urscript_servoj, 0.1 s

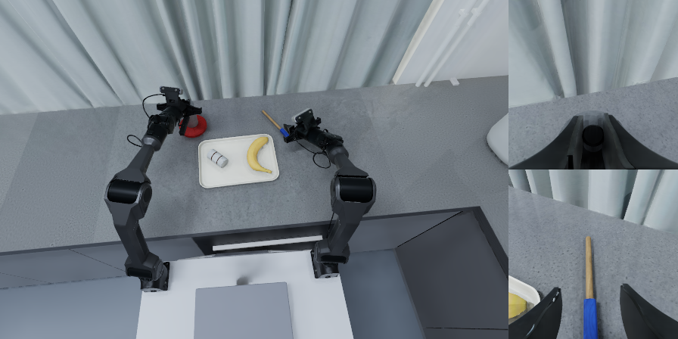R joints -8 100 -62 -83 -34 63, 483 -227 97, 79 46 -41, 51 -86 2, 43. L joints -12 111 -96 -2 17 1, 573 169 153, 86 -18 -48, -21 -98 0, 15. Camera -178 -44 917, 50 -3 -87, -7 -100 -1
servoj([-0.1331, 1.7476, -1.0783, -1.4431, -0.5955, 1.1032]) # right
rq_move(146) # right
servoj([-0.2080, 1.9446, -1.6701, -0.0371, 0.2956, 0.0249]) # left
rq_move(216) # left

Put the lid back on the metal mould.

rq_move(143) # right
servoj([-0.2050, 1.9460, -1.6741, -0.0482, 0.3146, 0.0294]) # left
rq_move(255) # left
